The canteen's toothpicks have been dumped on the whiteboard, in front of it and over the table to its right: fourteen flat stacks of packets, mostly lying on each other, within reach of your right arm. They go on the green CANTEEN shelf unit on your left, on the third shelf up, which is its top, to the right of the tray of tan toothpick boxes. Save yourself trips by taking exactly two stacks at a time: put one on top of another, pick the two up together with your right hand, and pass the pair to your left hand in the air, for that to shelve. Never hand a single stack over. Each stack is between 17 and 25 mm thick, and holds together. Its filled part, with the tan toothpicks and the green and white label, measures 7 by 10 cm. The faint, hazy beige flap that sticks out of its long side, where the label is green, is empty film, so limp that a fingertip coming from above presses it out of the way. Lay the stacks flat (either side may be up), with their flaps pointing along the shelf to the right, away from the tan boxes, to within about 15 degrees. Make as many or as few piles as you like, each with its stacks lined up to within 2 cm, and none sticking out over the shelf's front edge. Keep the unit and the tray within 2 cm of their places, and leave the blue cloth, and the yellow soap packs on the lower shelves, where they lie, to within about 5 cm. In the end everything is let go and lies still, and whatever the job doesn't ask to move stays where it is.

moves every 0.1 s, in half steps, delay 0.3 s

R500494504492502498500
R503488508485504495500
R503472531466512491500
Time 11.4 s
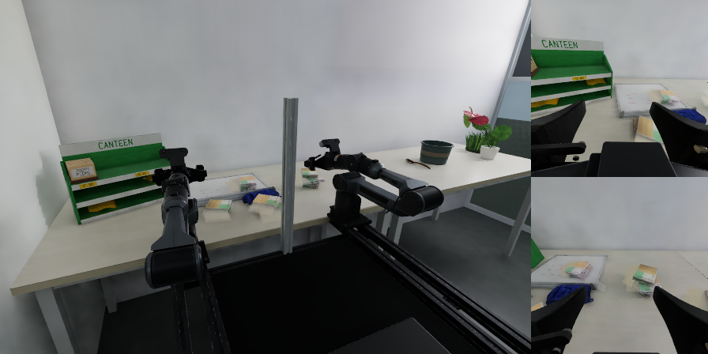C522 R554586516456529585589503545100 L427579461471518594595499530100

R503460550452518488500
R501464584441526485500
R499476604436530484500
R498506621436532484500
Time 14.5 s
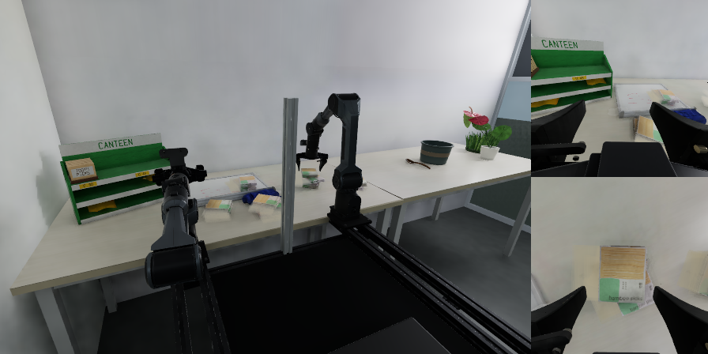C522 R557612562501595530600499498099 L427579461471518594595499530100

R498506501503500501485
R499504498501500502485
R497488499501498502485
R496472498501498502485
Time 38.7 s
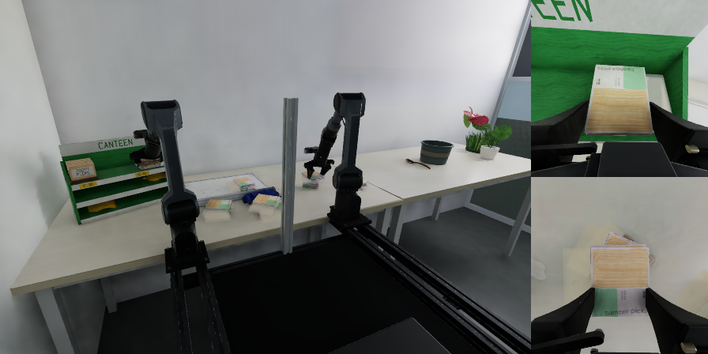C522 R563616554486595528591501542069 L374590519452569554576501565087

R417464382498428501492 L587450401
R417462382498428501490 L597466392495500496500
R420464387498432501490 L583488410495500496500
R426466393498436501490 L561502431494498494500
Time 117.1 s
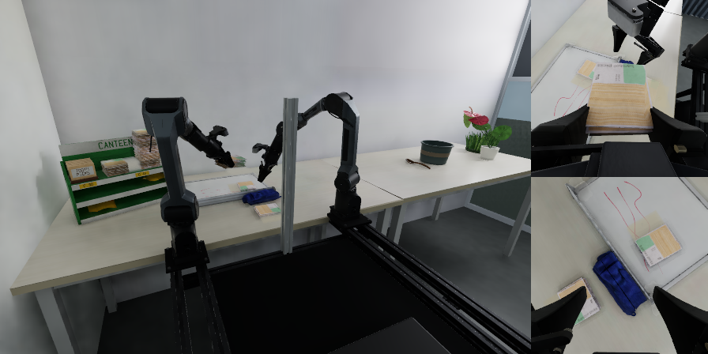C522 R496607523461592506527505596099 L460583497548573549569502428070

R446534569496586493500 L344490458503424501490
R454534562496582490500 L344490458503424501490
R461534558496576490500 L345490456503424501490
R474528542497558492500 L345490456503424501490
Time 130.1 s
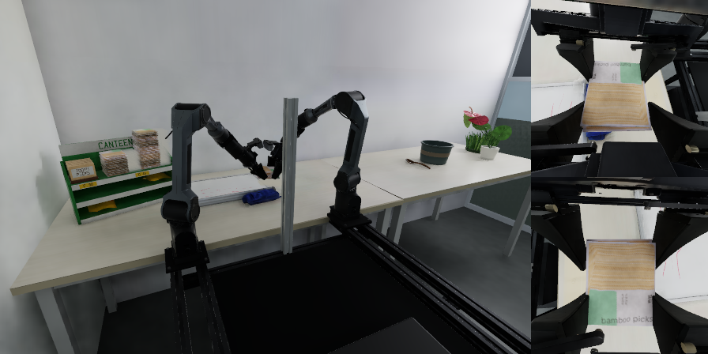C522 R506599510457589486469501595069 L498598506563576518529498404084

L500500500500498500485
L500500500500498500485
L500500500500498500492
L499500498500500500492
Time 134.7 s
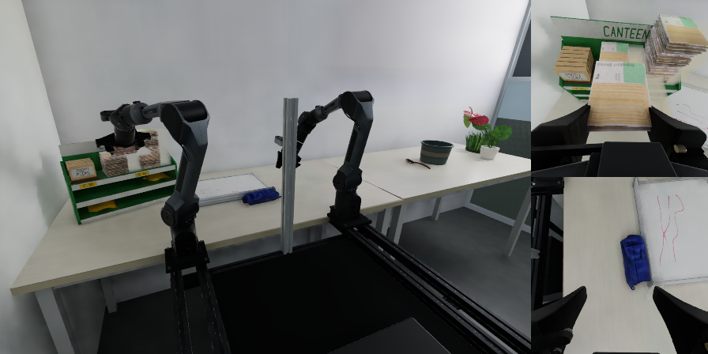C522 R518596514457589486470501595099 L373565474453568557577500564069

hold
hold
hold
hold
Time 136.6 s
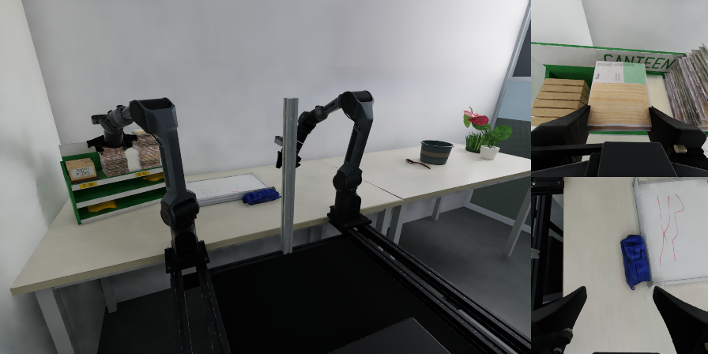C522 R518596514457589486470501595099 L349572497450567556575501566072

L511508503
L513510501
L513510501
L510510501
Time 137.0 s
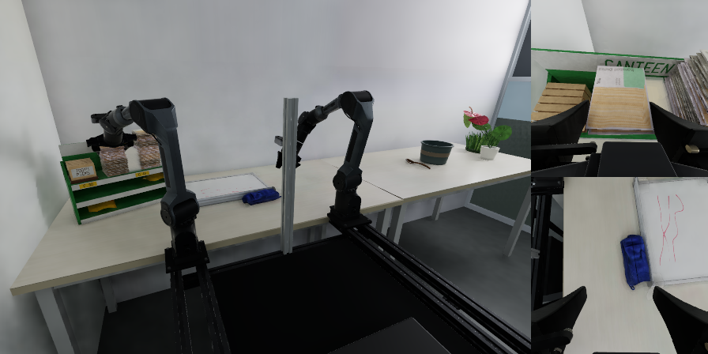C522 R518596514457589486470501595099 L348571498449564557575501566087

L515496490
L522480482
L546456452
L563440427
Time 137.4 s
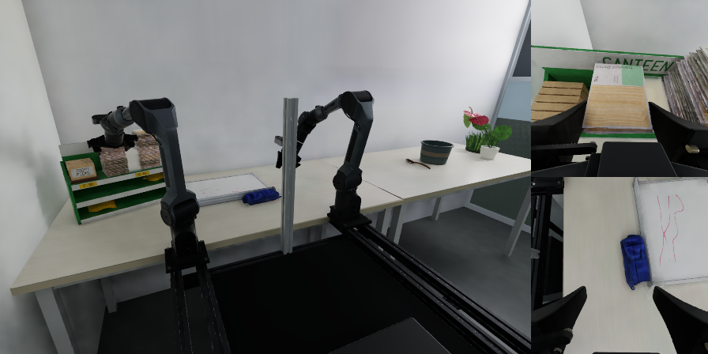C522 R518596514457589486470501595099 L349571498450565557575501566087

L580444405
L585456395
L569476414495498496500
L550490436495500496500
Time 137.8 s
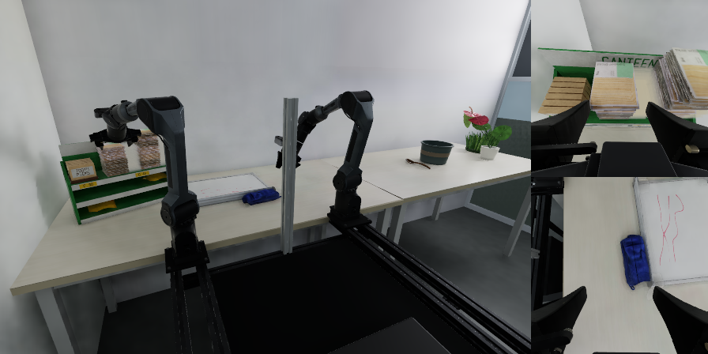C522 R518596514457589486470501595099 L357563491450564558576501565087

L524500464495500496500
L511506479
L504506491
L501506494
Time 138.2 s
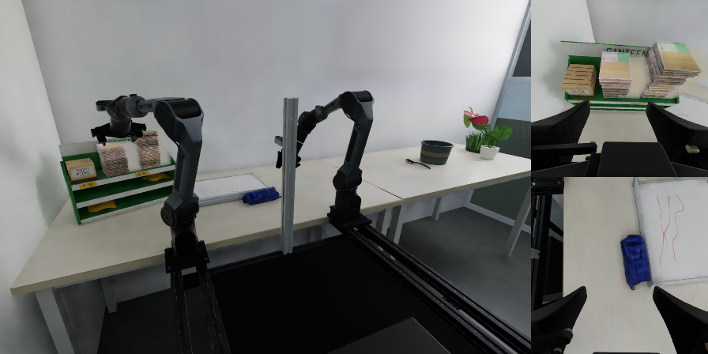C522 R518596514457589486470501595099 L368557478450564558576501565087

L501504494
L501504494
L501504494
L500502496
hold
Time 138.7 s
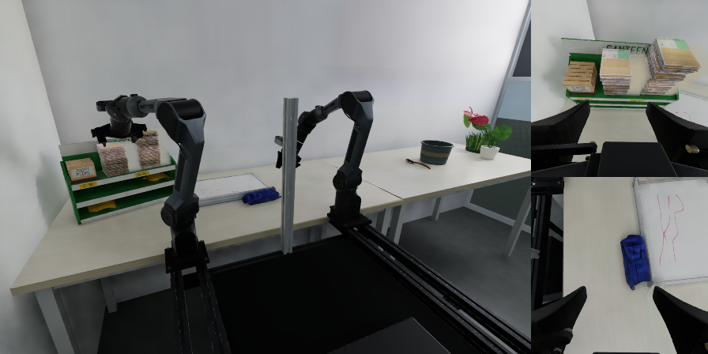C522 R518596514457589486470501595099 L369558477450565558576501565087

hold
hold
hold
hold
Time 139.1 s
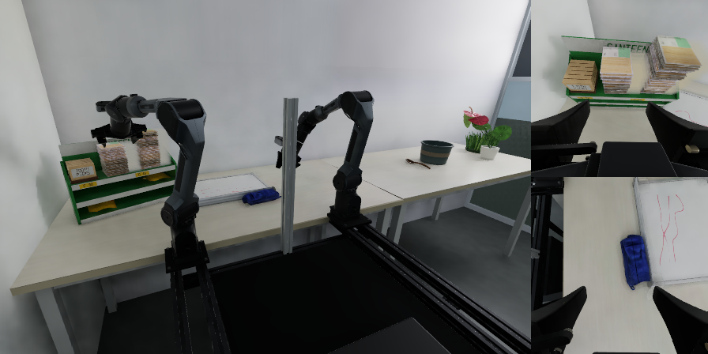C522 R518596514457589486470501595099 L369558476451566557576500565087

hold
hold
hold
hold
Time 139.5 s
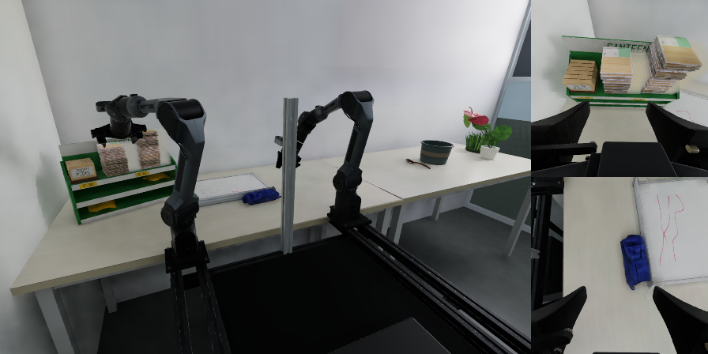C522 R518596514457589486470501595099 L369558476451566557576501565087

hold
hold
hold
hold
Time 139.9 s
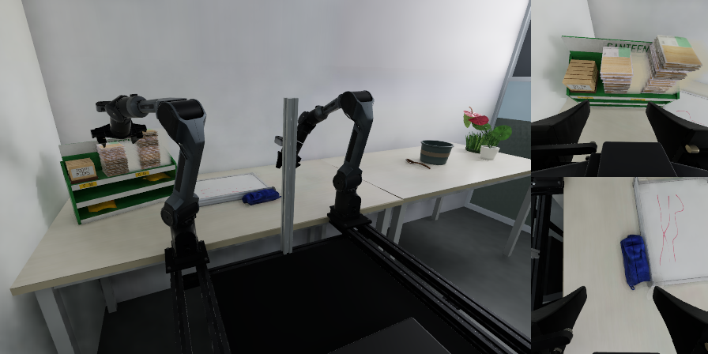C522 R518596514457589486470501595099 L369558476451566557576501565087

hold
hold
hold
hold
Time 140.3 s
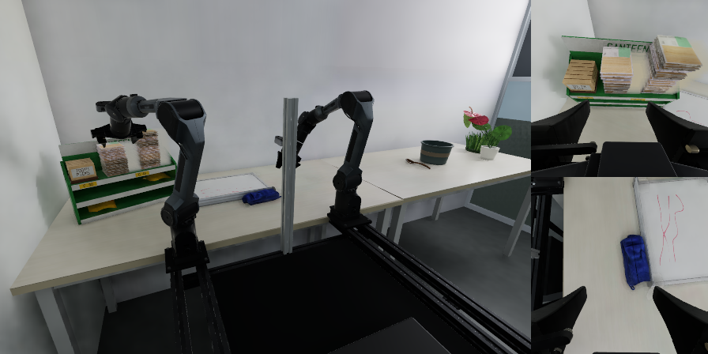C522 R518596514457589486470501595099 L369558476451566557576501565087

done
